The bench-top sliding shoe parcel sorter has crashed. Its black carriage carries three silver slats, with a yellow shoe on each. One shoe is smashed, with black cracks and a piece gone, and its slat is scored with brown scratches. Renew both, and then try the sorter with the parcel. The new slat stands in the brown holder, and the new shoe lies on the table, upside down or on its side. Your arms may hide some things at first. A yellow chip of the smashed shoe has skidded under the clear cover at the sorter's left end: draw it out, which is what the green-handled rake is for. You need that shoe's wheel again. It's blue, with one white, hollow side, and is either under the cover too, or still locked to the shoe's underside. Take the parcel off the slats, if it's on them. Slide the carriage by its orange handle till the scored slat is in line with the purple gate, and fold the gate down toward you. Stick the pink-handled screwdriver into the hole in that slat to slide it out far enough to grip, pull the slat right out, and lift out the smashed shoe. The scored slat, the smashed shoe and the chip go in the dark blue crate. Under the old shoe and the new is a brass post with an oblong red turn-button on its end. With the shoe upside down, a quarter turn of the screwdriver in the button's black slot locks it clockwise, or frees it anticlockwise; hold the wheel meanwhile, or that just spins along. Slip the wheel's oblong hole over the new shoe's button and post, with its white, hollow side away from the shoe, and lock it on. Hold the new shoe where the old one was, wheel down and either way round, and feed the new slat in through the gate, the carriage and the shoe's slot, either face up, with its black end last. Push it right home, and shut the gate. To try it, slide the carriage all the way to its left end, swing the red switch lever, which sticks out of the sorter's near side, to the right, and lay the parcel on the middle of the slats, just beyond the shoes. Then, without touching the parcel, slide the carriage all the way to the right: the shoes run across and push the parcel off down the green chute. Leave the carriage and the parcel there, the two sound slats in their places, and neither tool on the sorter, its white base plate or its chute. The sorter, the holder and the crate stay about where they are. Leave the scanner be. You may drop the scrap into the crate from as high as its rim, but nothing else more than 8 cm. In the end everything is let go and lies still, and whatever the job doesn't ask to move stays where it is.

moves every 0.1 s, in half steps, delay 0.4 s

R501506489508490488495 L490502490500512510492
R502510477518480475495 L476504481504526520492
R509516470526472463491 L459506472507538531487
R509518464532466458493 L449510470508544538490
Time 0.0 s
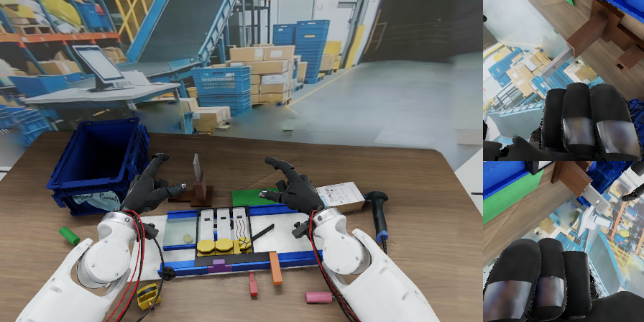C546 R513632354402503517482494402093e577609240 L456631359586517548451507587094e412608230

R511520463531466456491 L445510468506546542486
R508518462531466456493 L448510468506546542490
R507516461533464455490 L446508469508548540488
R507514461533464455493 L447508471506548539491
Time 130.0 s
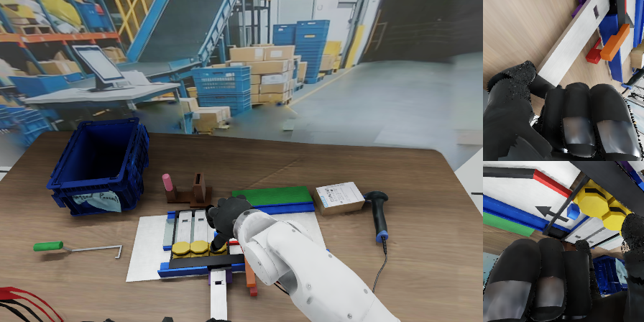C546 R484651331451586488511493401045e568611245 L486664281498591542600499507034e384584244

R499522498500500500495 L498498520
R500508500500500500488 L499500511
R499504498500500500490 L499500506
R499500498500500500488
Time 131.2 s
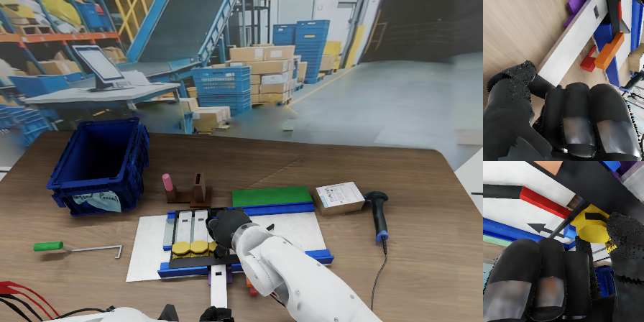C546 R484660331451586488511493401028e567612244 L486664286498591542600499507034e385584246

hold
R497496500498498501490
R496496501
R496496501 L500500503
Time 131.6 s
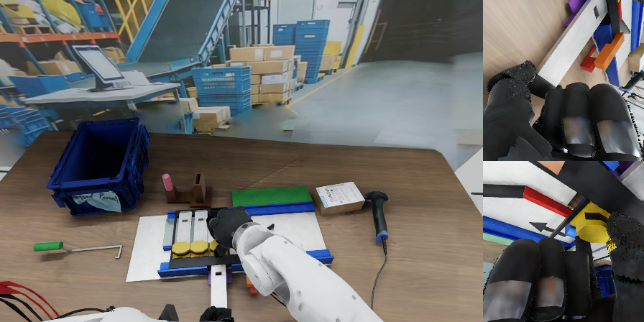C546 R484659331451586488511493401028e567612244 L486664286498591542600499507034e385584246

R497498500
L499500508
L499500514
L498500520
L498500520
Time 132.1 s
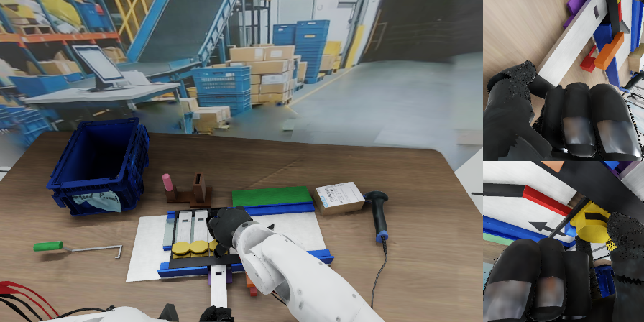C546 R484659331451586488511492401028e567612245 L486664287498591542600499507034e385584246

L499500524
L499500527
L498500533
L497498537
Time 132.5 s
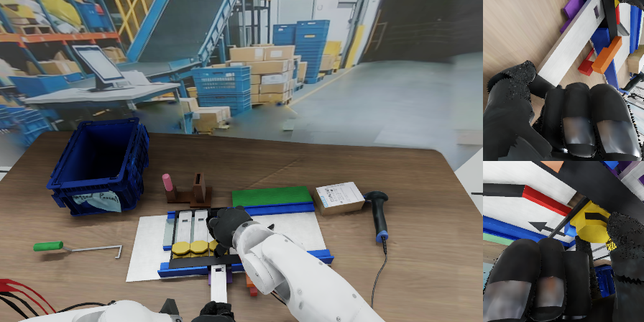C546 R483659331451586488511492401028e567612245 L485664290498591542600499507034e386585247

L496498539
L496500542
L497500547
L495498553
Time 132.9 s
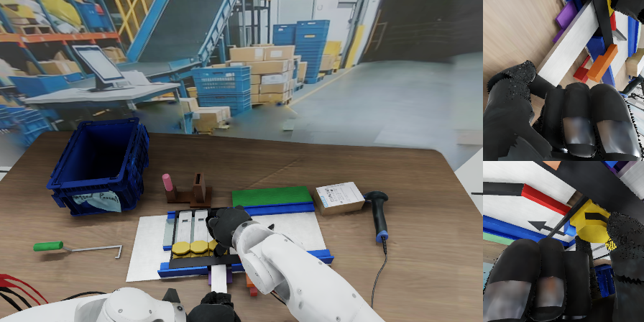C546 R483658331451586488511492401027e567612245 L485664295498591541600499506034e387585249

L495498556
L495498556
L495500548
L496500542
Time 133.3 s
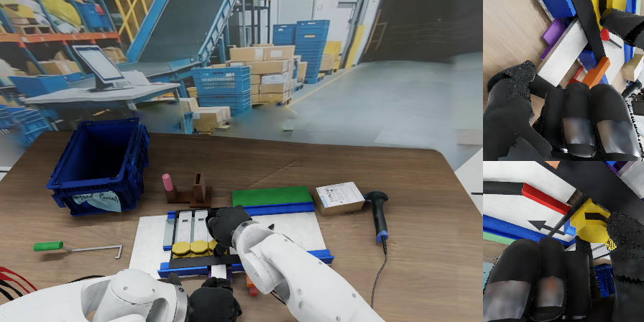C546 R483658331451586488512492401027e567612245 L484664305498591541600499506034e389585253

L498500523
L496500511
L498500504
hold
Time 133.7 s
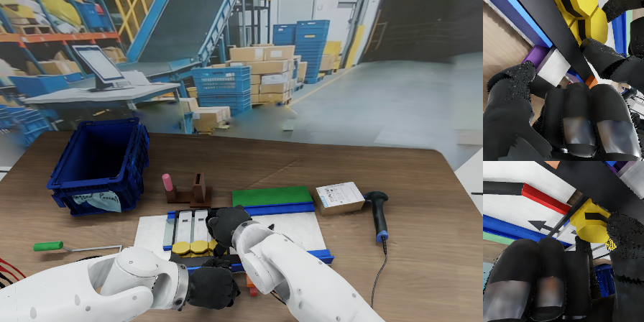C546 R483658331451586488511492401027e567612245 L484664313498591541600499506034e390586256

hold
R503500500498502501514 L498500501501500502514
R506500501
R508500501 L499500498501500502505
R510498502
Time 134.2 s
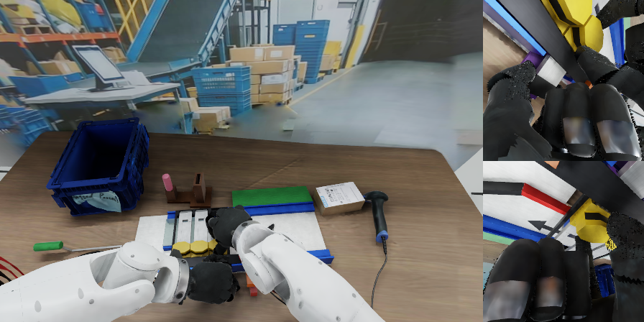C546 R483658331450586488511492401028e567612245 L484664314498591542600499507034e391586257

R508466504 L503500482486500499500
R507432505 L504502471475500498500
R531424516504512499509 L510500458462500498500
R559436521504524499509 L512500446451500497500
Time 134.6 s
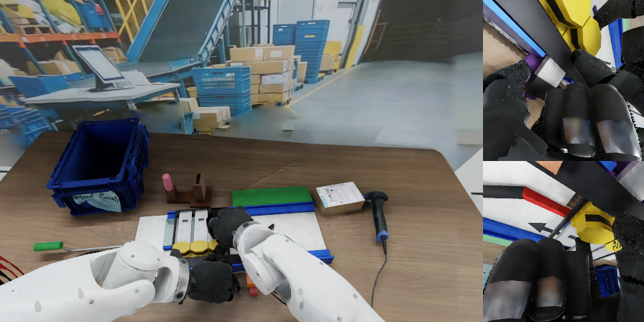C546 R484658330450586487511491401036e568611244 L484664313498592540600500507041e391586257

R597452523503540497516 L511498460463500497500
R623458526503550495513 L505500478479500499500
R631458527503552495517 L503502485489500499483
R631456529502554496513 L504502492497500500483
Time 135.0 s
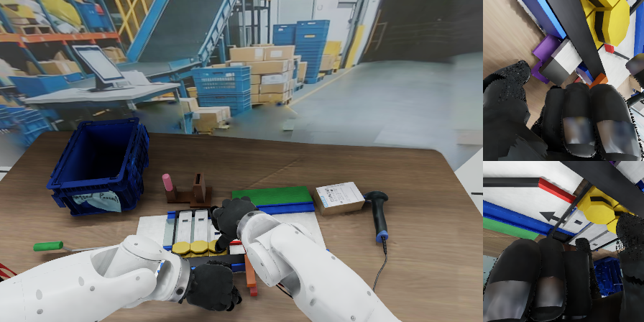C546 R490647332450586491503491400043e571610243 L485665304499599515600500507041e392586258

R631458529502554496516 L502504493500500500480
R631456529503552495511 L502506490500500500487
R631456529502552493510 L501506489499500498485
R632456531503554495506 L501506489499500498489
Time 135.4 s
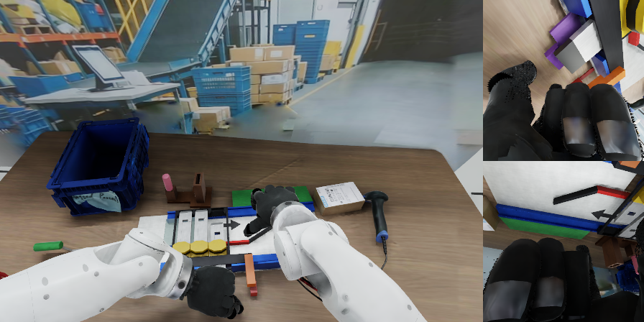C546 R520638338455588513460493409069e578609239 L486665301499600505600500507021e393587259

R632452534505554493508e478508511 L498504501
R632454534503552495506e463514515 L497504513
R617464528502548499506 L498502520
R608464527503544497505 L501500523
